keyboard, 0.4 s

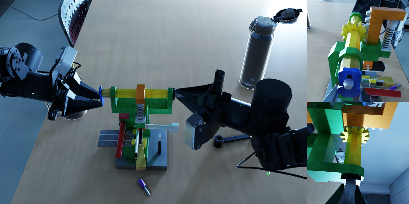R 61 433 525, -85 1 52, 0 -100 2, 10. L -123 452 529, 97 24 -3, -3 -3 -100, 23. Camera 600, 0 65 76, 100 0 0

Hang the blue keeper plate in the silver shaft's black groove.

R> x10 L> x23
